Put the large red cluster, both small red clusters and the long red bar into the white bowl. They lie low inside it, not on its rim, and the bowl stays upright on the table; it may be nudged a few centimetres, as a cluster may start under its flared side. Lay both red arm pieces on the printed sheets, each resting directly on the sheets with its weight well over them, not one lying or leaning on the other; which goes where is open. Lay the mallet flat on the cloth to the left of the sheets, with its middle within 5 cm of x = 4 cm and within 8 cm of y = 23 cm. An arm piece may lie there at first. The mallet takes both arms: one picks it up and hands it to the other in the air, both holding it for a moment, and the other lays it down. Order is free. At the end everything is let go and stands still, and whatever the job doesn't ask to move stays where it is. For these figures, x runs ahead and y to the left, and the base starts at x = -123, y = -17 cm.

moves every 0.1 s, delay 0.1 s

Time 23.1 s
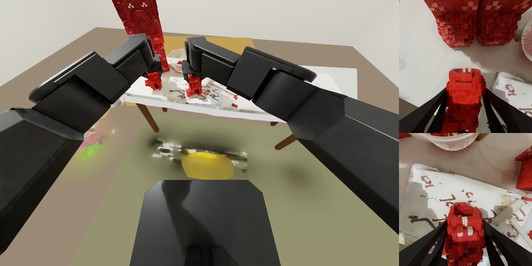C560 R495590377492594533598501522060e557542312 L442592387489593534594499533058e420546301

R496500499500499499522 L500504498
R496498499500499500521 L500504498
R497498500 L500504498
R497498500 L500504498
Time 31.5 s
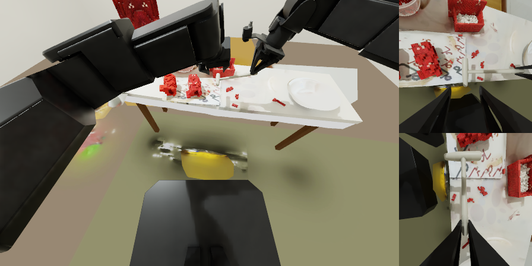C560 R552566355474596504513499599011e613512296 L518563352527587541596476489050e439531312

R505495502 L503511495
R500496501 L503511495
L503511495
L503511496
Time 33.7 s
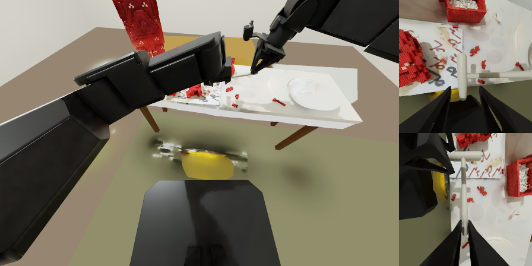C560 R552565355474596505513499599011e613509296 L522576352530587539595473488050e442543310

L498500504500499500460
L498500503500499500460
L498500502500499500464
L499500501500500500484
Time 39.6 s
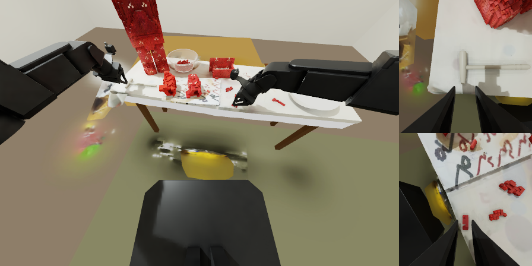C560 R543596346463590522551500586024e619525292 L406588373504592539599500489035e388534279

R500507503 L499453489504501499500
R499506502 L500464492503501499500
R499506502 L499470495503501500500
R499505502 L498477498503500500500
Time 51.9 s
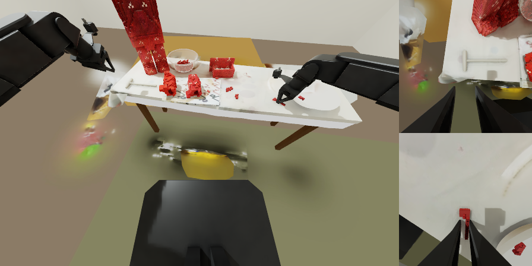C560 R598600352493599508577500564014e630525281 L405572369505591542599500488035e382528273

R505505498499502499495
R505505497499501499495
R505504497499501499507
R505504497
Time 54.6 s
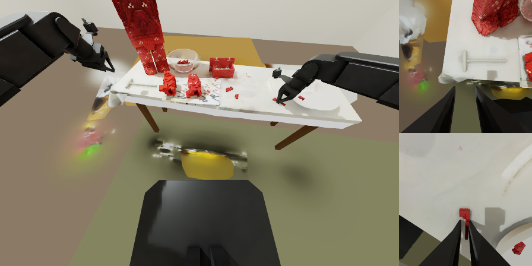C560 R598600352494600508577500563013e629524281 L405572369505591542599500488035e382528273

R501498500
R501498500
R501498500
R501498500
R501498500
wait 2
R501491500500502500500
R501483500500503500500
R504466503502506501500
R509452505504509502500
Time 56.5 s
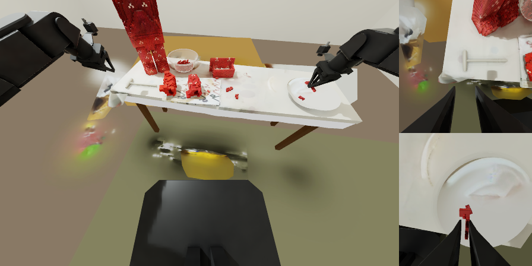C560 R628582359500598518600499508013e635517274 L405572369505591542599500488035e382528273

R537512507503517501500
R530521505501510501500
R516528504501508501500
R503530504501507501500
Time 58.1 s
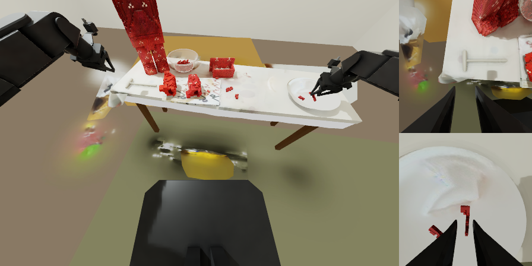C560 R644596361504597522598500480028e632524277 L405572369505591542599500488035e382528273

hold
hold
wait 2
R500492500
R500484500
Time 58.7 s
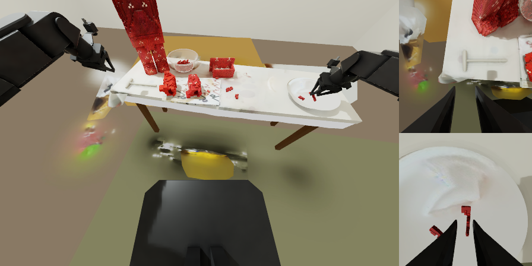C560 R644597361504598522598500480028e632524277 L405572369505591542599500488035e382528273

R491472501
R483461503
R465466501504499499500
R452477499505499498500
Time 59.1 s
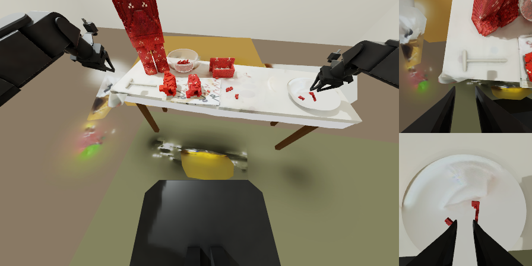C560 R637589362504598521598501479028e633521277 L405572369505591542599500488035e382528273

R437489497504496499505
R433493498503495499505
R433495498503496499505e492511510
R428497501503495500500e487514517
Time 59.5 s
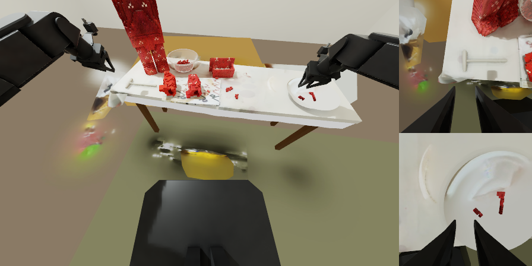C560 R618584361507596526597499476032e633521277 L405572369505591542599500488035e382528273

R424501499502495502500
R429499498502496500500
R432499499502496499505
R431499498502496499505
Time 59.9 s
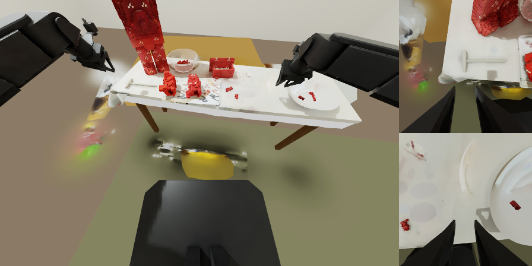C560 R591584361506595529597501477035e626525285 L405572369505591542599500488035e382528273

R433500498502497499505
R433499498502497499500
R437500499503497499500
R441500499503497499500e462510525
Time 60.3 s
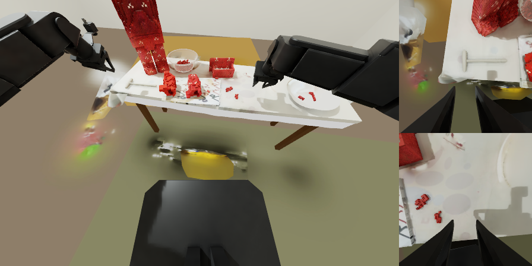C560 R565585361506595531598501478040e613529296 L405572369505591542599500488035e382528272

R456507499502498499500
R466517498
R486521498
R498516501
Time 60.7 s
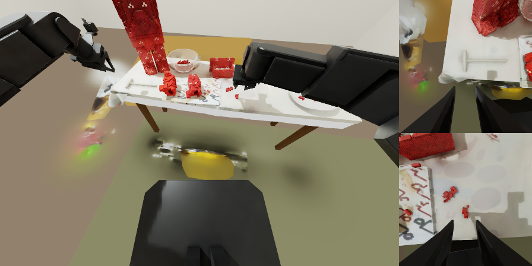C560 R547588360506594534598501482040e602533303 L405572369505591542599500488035e382528272

R506508503
R505502503
R504498503
R504498503
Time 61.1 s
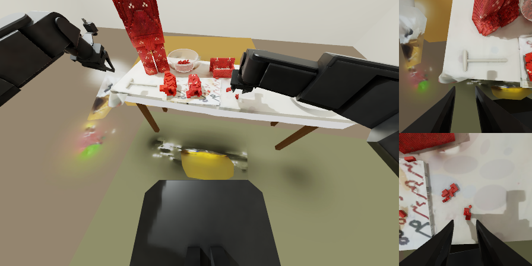C560 R547592359506594533598500481040e600536303 L405572369505591542599500488035e382528273

R504499503
R503499502
R502499501
R502499501
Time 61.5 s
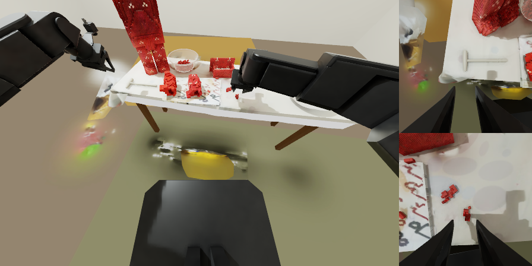C560 R548591360507594533598500480040e601536303 L405572369505591542599500488035e382528273

hold
R502499501
hold
R501506500501499500500
R501513499
R502519496499499500495
R503520496499499499495
R503513498
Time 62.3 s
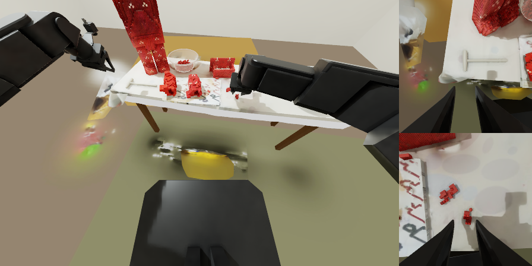C560 R548595360506593535598500482037e601539302 L405572369505591542599500488035e382528273

R502510499
R501509499
R501508499
R501507498
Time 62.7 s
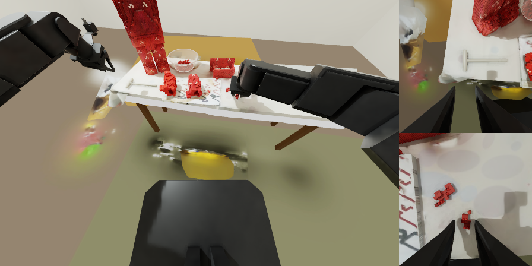C560 R548599360507593535598500482035e601541302 L405572369505591542599500488035e382528273

R501506498
R500506499
R500506498
R501505498499500500495
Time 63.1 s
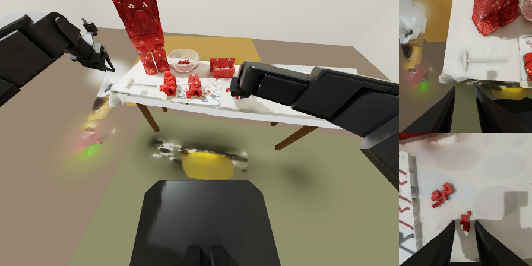C560 R549600360507593535598500482035e601542301 L405572369505591542599500488035e382528273

R500505497499500500495
R501505497499501500494
R501505497499500500494
R500505497499500500494
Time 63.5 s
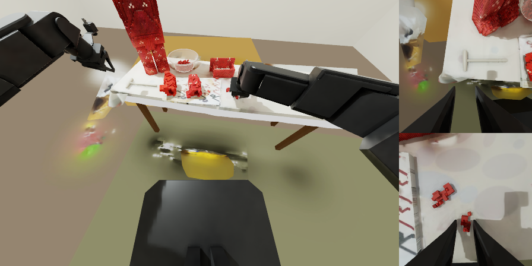C560 R549600361506593536598500482027e601542301 L405572369505591542599500488035e382528273

R501505497499500500494
R500505497499500500494
R501505497499500500494
R500504497499500500494
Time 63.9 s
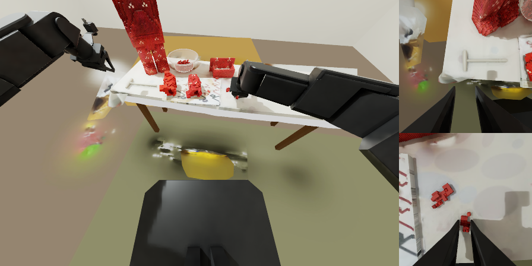C560 R549600361506593536598501481019e601543301 L405572369505591542599500488035e382528273

R500504497499500500494
R499504497499500500494
R500504498499500500495
R500504498499500500495
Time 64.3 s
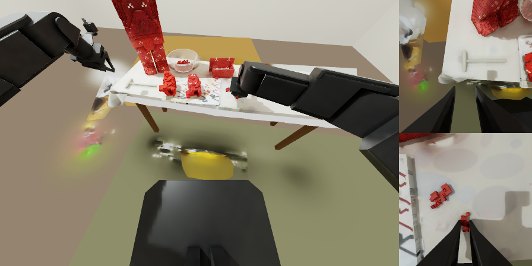C560 R549600361506593536598501481015e601543301 L405572369505591542599500488035e382528273

R500504497499500500507
R500504498
R500504497
R500504497
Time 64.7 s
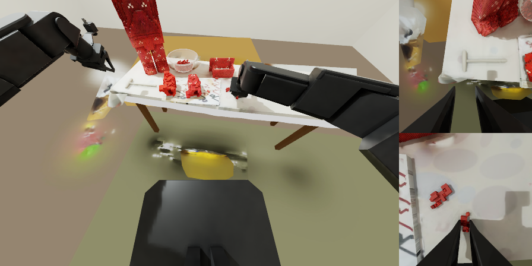C560 R549600361506593536598501481015e601543301 L405572369505591542599500488035e382528273

R500504497
R500504498
R500504497
R500504498
R499494496
R499484496501500500500
R499469498
R499456500502497500500
R519452507504498500500
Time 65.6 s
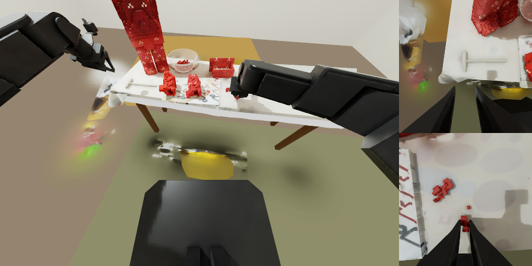C560 R548596358506594534598500481015e602540301 L405572369505591542599500488035e382528272

R536461508503499500500
R558478506501500499500
R566485507
R573488509502501500500e543494465
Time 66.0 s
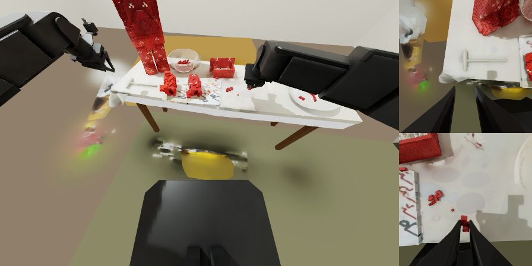C560 R562586361506593535599500485015e612531296 L405572369505591542599500488035e382528273

R573489511e538497465
R575496509501503500500
R575499507
R576496509501503500500
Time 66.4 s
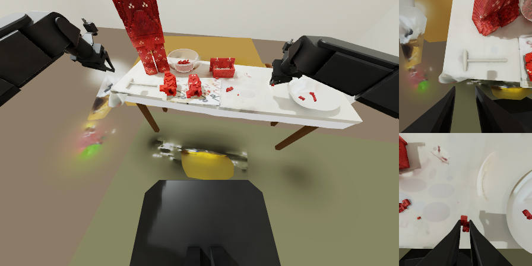C560 R588584364505593537599500488015e626529284 L405572369505591542599500488035e382528273

R578494509
R578498507501503500500
R576500507e511500484
R564508506500504500500e505505491
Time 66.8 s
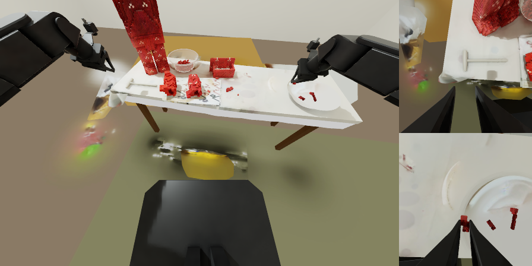C560 R614584368504592538600500491015e633527276 L405572369505591542599500488035e382528273

R552516505501504500500
R530525501
R514530499
R502525499
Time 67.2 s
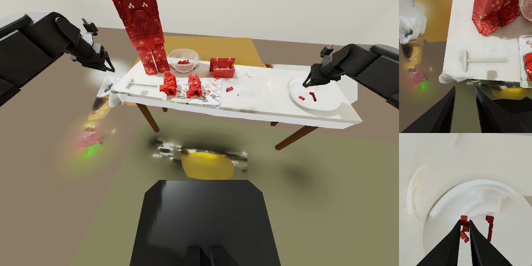C560 R632591369506592539599499487015e633530275 L405572369505591542599500488035e382528273

R496517502
R493505505500499501516
R494500504500499501516
R494498504500499501511
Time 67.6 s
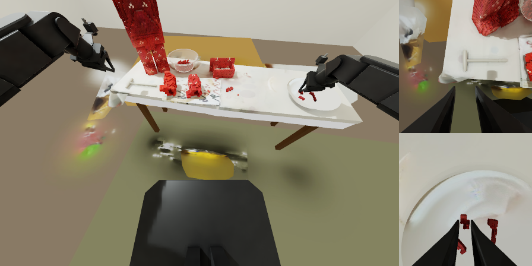C560 R633597369506592538599499486025e633533275 L405572369505591542599500488035e382528273

R494497503
R494497504
R494497504
R495498503
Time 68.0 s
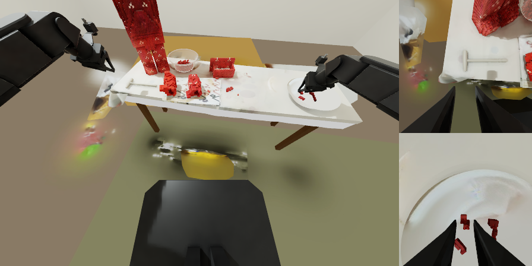C560 R632597369506592538599499487030e632533275 L405572369505591542599500488035e382528273

R498498502
R499498501
R499497501
R499497502
R499498501
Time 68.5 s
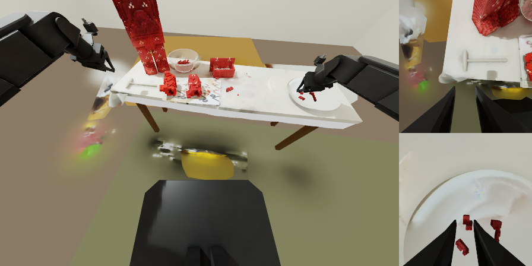C560 R632598369505592538599500487030e632533276 L405572369505591542599500488035e382528273

hold
hold
hold
R500491500501501500500
R500483500
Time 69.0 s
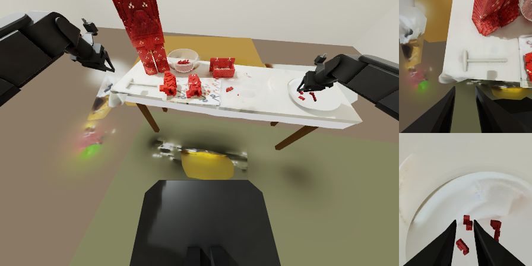C560 R632597369505592538599500487030e632532276 L405572369505591542599500488035e382528273

R489470501502503499500
R479463503504505499500
R457470504506507498505
R444480503507511496505
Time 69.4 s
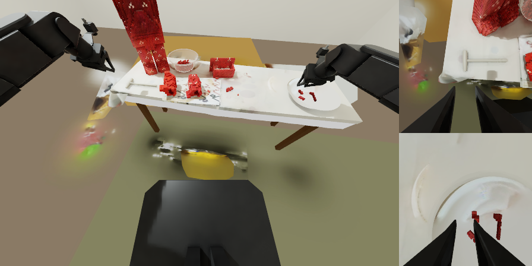C560 R626589370510592539597499477031e631531277 L405572369505591542599500488035e382528273

R425491505507508497506
R412497508506504499500e470523531
R418500506505505498506e463523534
R423505503505508500500
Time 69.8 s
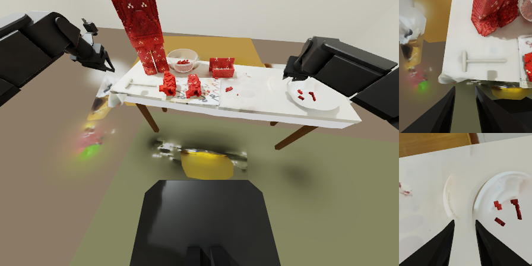C560 R602583372523587544591496459038e623535286 L405572369505591542599500488035e382528273

R428502504505508498505
R428502504505508498500
R429498506506509498506
R431497507505509497500
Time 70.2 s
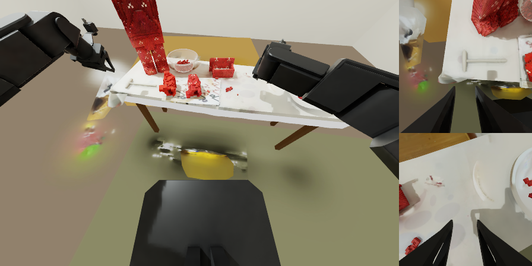C560 R574585373531583546584499446044e603541299 L405572369505591542599500488035e382528272

R438516507505510496505
R465509502500508500500
R470535494495510502500 Le502502500
R495504502501509497500e474511497 L499499496
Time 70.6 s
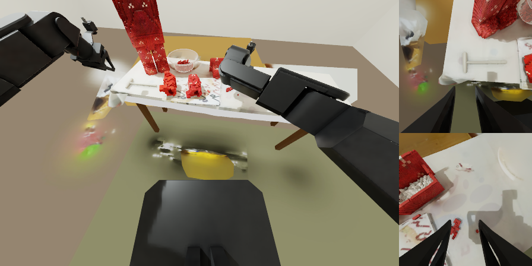C560 R550588375539578549579500438049e580550307 L404572369504590544599501489035e382528272

R490495499498504503500 L505500497e502494501
R503487501 L506501499e502489502
R508488501 L500502499
R508485499 L499498500
